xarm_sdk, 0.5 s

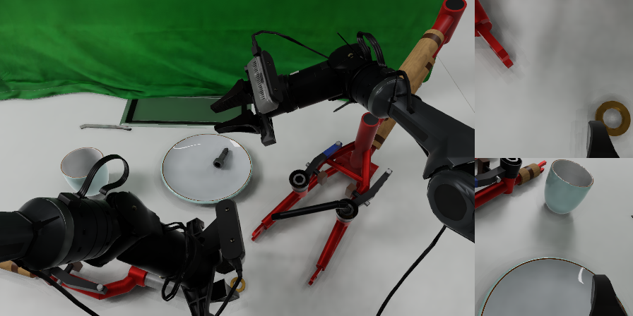R 470 53 149, -2 90 -44, 92 19 34, 34. L 235 35 31, 7 -56 -83, -99 -15 2, 37. Camera 33 40 536, 67 -3 -75, 0 -100 3
right.set_servo_cartesian([470.0, 52.9, 149.2, 142.4, -56.1, 134.5])
right.set_gripper_position(289)
left.set_servo_cartesian([234.9, 35.4, 31.1, 178.4, -34.0, -80.4])
left.set_gripper_position(313)

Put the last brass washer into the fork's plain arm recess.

right.set_servo_cartesian([470.0, 52.9, 149.1, 142.6, -56.1, 134.3])
left.set_servo_cartesian([240.7, 20.7, 8.2, 179.3, -34.2, -81.3])
left.set_gripper_position(314)
